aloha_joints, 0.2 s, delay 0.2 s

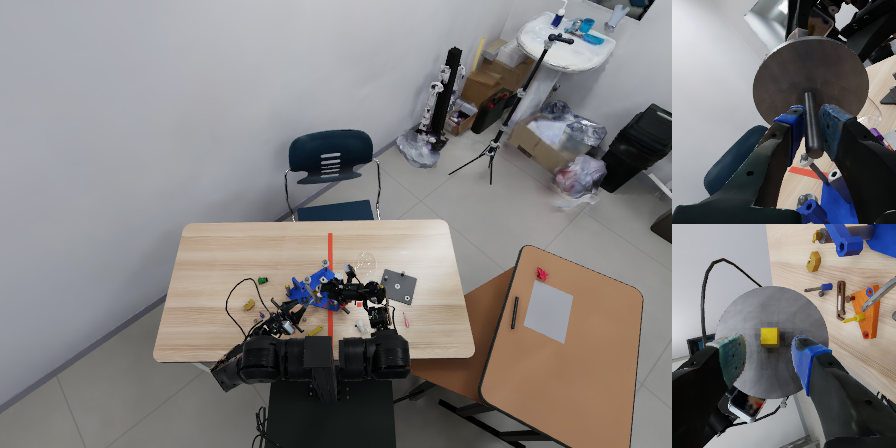R joints 7 8 -8 94 77 -16 -73, 272 30 206, 19 90 -38, -9 -37 -92, 28. L joints -1 -38 44 68 2 17 -68, 244 78 191, 55 -78 29, -50 -59 -64, 10. Camera -172 -30 1359, 53 0 -85, -1 -100 -1
[-0.019, -0.669, 0.777, 1.184, 0.042, 0.288, -1.181, 0.11, 0.125, 0.143, -0.140, 1.643, 1.346, -0.287, -1.279, 0.30]

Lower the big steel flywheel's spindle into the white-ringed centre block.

[-0.019, -0.669, 0.777, 1.184, 0.042, 0.288, -1.181, 0.00, 0.140, 0.127, -0.163, 1.627, 1.327, -0.282, -1.265, 0.00]
